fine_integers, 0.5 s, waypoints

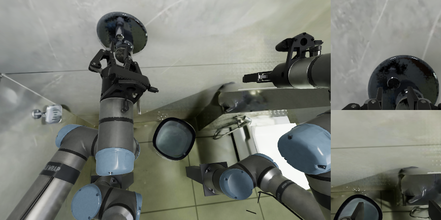R 379 -365 1028, 48 -2 -88, -2 -100 1, 88. L 429 110 1143, 100 0 0, 0 -83 -56, 38. Camera 121 26 1457, 34 -9 -94, -9 -99 6
37932,-36502,102827,30306,-196,7662,8759,42870,11029,114344,-18894,5776,-18839,3760

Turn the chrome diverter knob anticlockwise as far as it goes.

37933,-36502,102831,30306,-196,7664,8760,48519,10765,114442,-18828,5752,-18901,3831
